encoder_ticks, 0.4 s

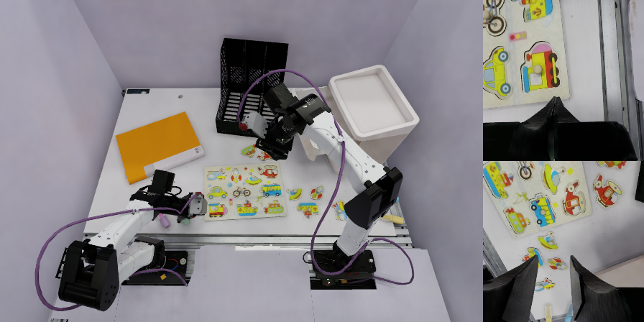R joints 36 100 107 -77 -12 -38, 286 -83 231, 15 36 -92, 97 -25 6, 34. L joints -12 59 23 -33 51 73, 152 160 50, 5 -80 -59, -99 2 -12, 0. Camera -169 9 957, 51 2 -86, 0 -100 -2
2455,3184,3265,1175,1906,1612,34,1908,2718,2305,1672,2624,2874,0

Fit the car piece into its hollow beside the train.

2362,3200,3406,1074,1940,1712,35,1907,2715,2306,1683,2637,2859,0
